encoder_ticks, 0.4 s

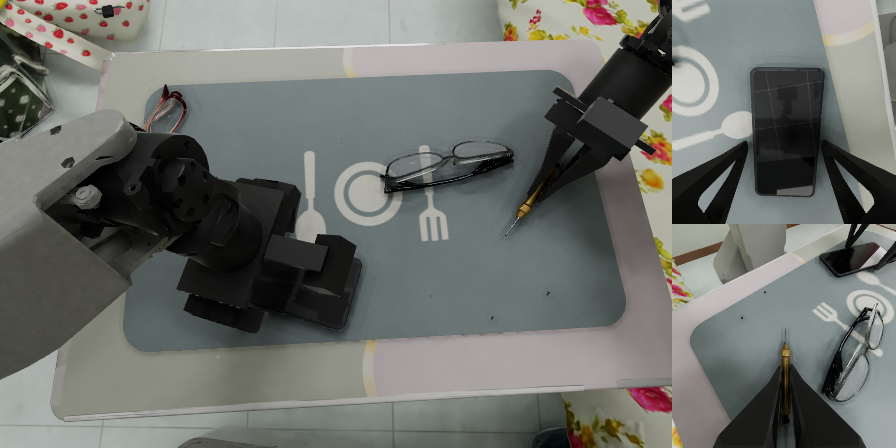R joints -61 -36 94 57 -32 45 93, 524 -188 18, -65 40 -65, 52 86 1, 10. L joints 17 39 -49 -108 -33 38 77, 405 78 19, -4 -25 -97, -99 16 0, 86. Camera 320 -7 494, 28 5 -96, 13 -99 -2
1351,1634,3121,2700,1684,2558,3103,10,2246,2492,1486,816,1672,2478,2925,86

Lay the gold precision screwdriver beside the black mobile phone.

1315,1568,3109,2817,1673,2467,3084,0,2250,2510,1525,767,1696,2526,2961,60
